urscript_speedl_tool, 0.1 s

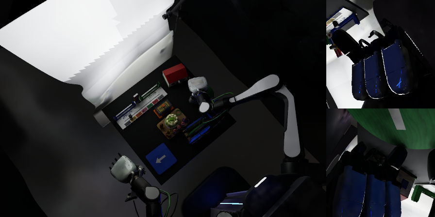R 144 1377 476, -56 83 3, -4 1 -100, 26, tips 40 98 67, 43 45 73, 23 74 5, 38 72 -9, 49 71 -26. L -132 1232 104, 32 77 56, -86 0 51, 11, tips 34 -91 72, 34 -53 73, 17 -76 7, 31 -76 -4, 42 -79 -24. Camera 1392, 0 96 28, 100 0 0

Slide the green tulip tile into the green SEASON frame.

speedl(in_tool([0.012, -0.008, -0.012, -0.02, -0.03, 0.06]), a=5) # right
rq_move(169) # right
set_thumb([0.000, 0.000, 0.000]) # right
set_index([0.000, 0.000, 0.000]) # right
set_middle([0.000, 0.000, 0.000]) # right
set_ring([0.000, 0.000, 0.000]) # right
set_little([0.000, 0.000, 0.000]) # right
speedl(in_tool([0.000, 0.000, 0.000, 0.00, 0.00, 0.00]), a=5) # left
rq_move(215) # left
set_thumb([0.000, 0.000, 0.000]) # left
set_index([0.000, 0.000, 0.000]) # left
set_middle([0.000, 0.000, 0.000]) # left
set_ring([0.000, 0.000, 0.000]) # left
set_little([0.000, 0.000, 0.000]) # left
